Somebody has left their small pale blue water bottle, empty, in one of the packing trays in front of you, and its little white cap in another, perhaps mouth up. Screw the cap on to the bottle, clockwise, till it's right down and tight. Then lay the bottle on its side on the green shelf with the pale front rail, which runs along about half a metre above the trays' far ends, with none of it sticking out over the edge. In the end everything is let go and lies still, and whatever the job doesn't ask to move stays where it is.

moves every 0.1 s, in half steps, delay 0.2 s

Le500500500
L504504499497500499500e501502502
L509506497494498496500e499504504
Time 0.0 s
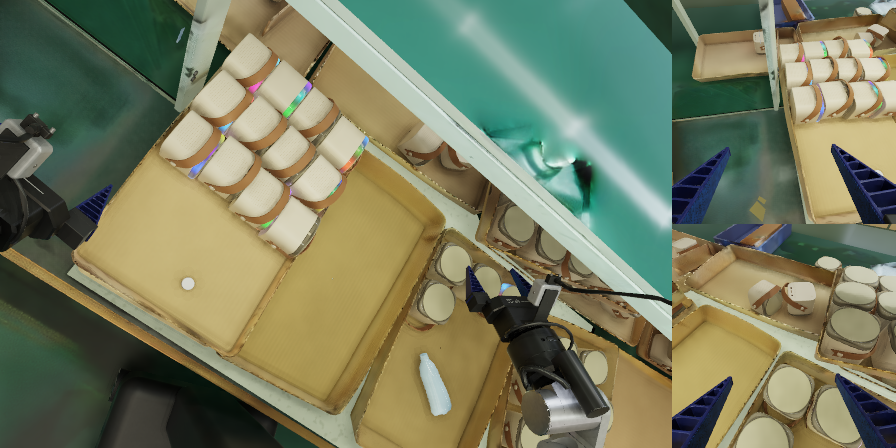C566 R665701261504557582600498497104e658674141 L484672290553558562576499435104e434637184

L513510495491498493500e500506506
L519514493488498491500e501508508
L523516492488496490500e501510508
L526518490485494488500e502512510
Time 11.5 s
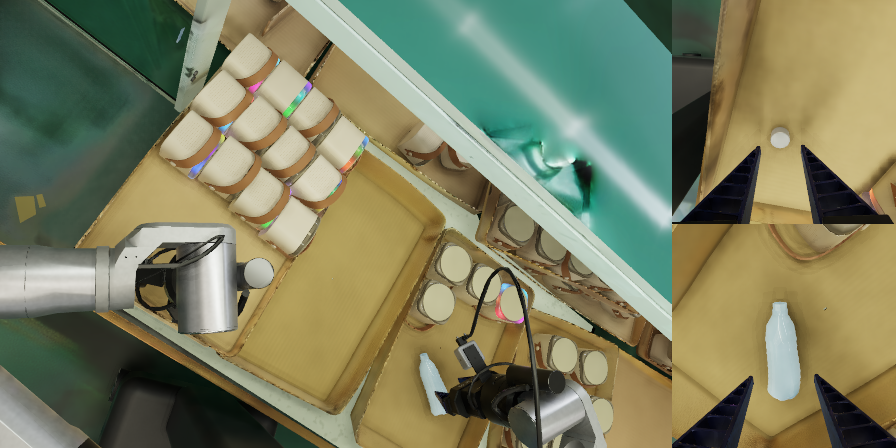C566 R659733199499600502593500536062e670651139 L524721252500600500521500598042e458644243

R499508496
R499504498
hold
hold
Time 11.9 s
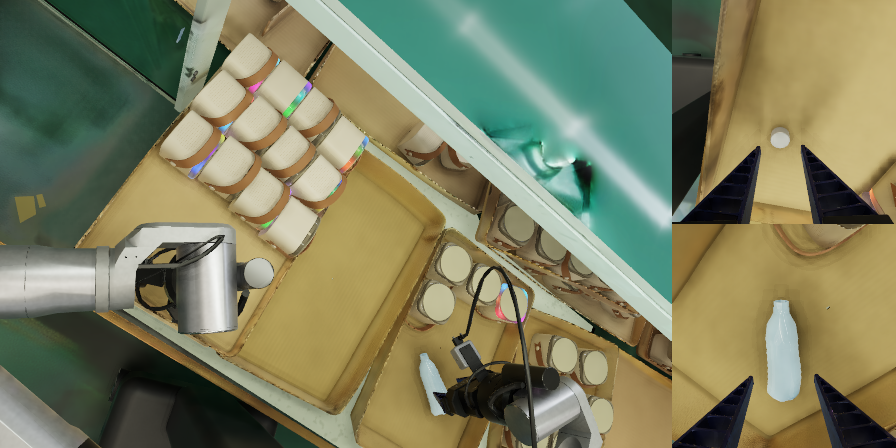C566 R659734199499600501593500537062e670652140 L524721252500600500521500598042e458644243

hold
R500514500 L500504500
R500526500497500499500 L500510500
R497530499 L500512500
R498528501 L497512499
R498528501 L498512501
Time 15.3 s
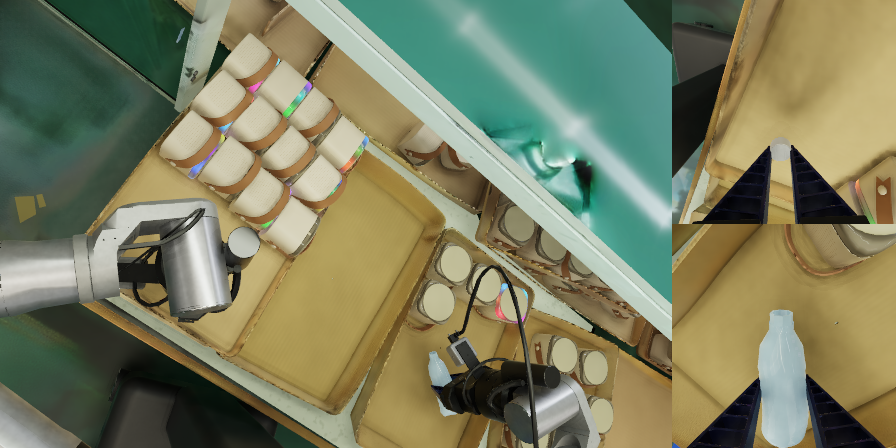C566 R655734202494600504591504540043e670653141 L526715251509599490507510599020e454641241

R491476512504498505490 L509478501496492495500
R490476514506496504490 L509482501494492496500
R488478515506494506490 L511484502494492496500
R486480516505496507490 L511482502496494495500
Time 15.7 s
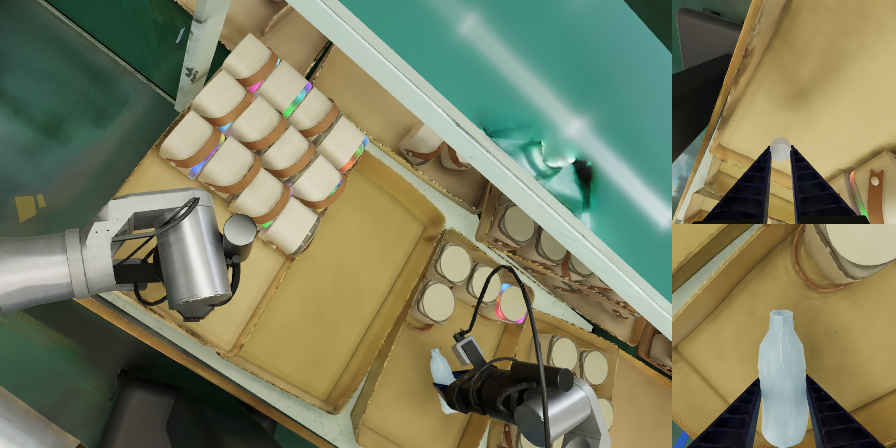C566 R653729204491599506591506542043e671651140 L527712251512598487502513599020e454639241

R486478516505496507490 L513482500495494493500
R487478517506496506490 L513482500494492494500
R489478517506496506490 L511484500494492496500
R486478516506494506490 L511484502496492495500
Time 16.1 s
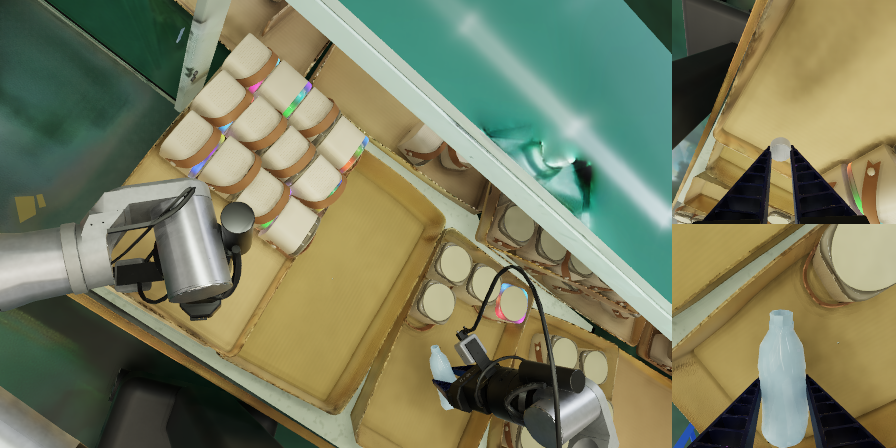C566 R649725207485598510589509546043e671650140 L530708251517597483497518598020e454638241

R491484512506496504490 L509488501497494497500
R490484512506496504490 L511488500497494497500
R486482514505496507490 L514486497494494496500
R485480516506496506490 L516486498494494494500
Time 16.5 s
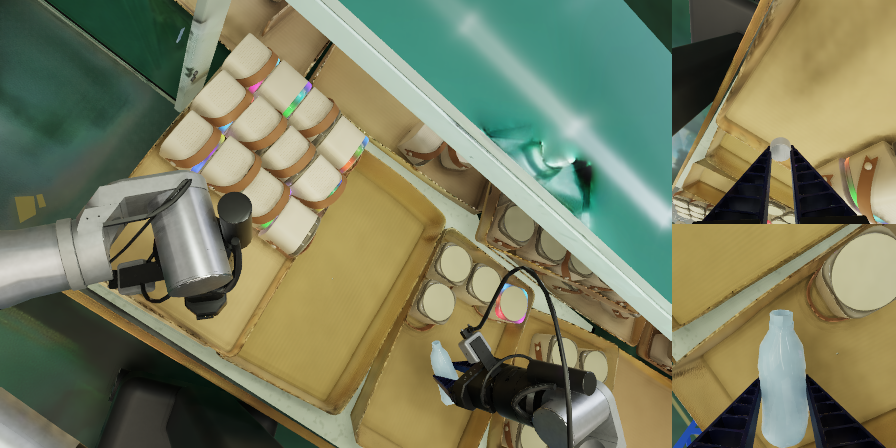C566 R647721210481597513587511548043e671650140 L531706251520596481493521598020e454638241

R485478518506496506490 L517486500495494493500
R483478517507494508490 L517484500495492493500
R485478518506494506490 L516484498494492494500
R485480518506496506490 L515486499494492496500
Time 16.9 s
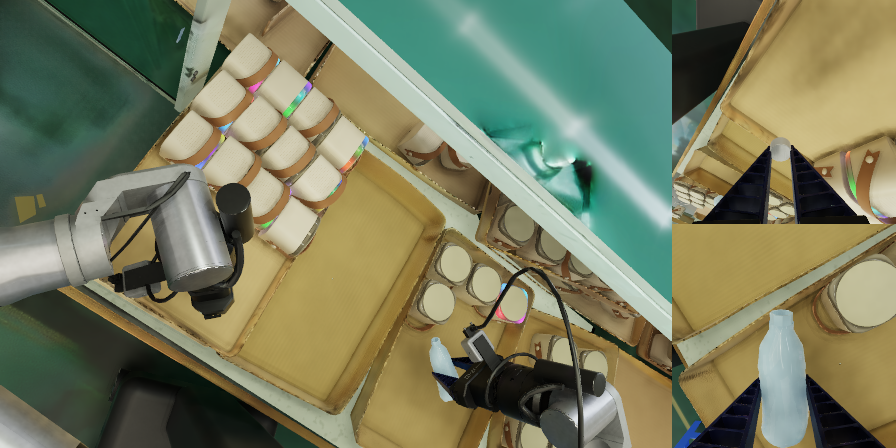C566 R644717213475595516584513552043e671649141 L534703250524594478489525596020e454638241

R490486512504498505490 L511490500497496497500
R490486512504498505490 L513488500496496495500
R484482514504494505490 L516486498494494494500
R483480517506494504490 L516486498494492494500
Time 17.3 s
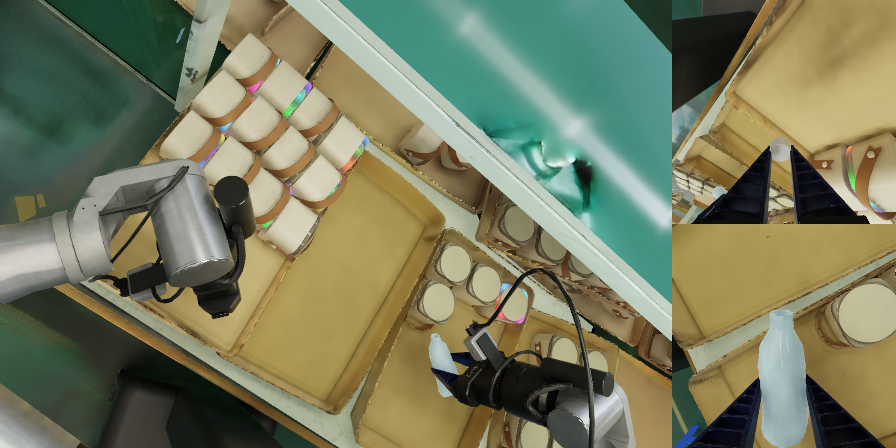C566 R641714215471594519582515555043e672650142 L536701250528593476485529594020e454638241

R482482515506494504490 L516486498494492496500
R480480516506492506490 L516484498494492496500
R480480516506492506490 L518484498495492493500
R483480517506494504490 L516484498495494493500
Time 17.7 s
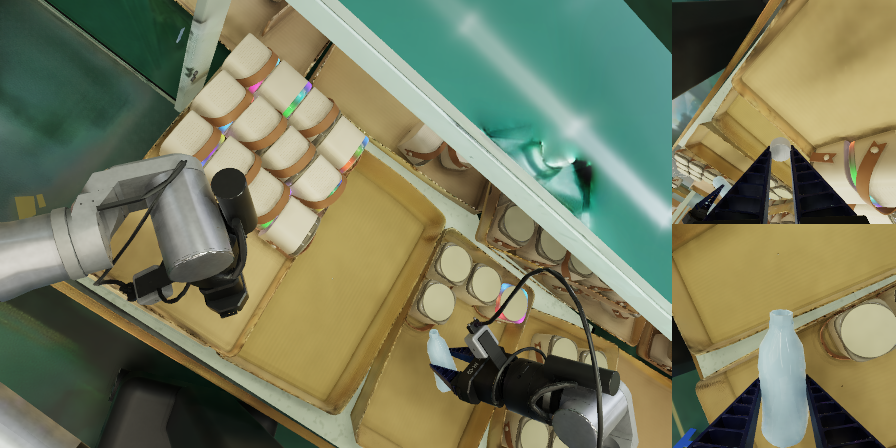C566 R638711218467592521580515558043e672650143 L539699250532591474481533592020e454638241

R482482515504494505490 L514486497494494494500
R479482514503492503490 L517484500494492494500
R479484514505492502490 L516484498494492494500
R479482514505492502490 L516484498494492496500
